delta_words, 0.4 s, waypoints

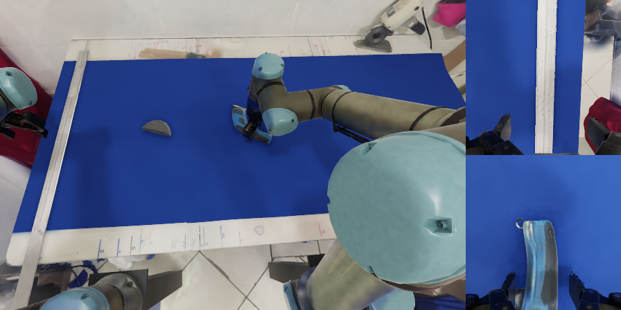R 106 727 430, 0 100 0, -52 0 -86, 63. L -577 625 335, 0 100 0, -100 0 -8, 88. Camera 760, 4 91 41, 100 -4 0

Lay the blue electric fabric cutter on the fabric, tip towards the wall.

R down 14 tipaway 0 open 1 L right 0 tipaway 0 close 1
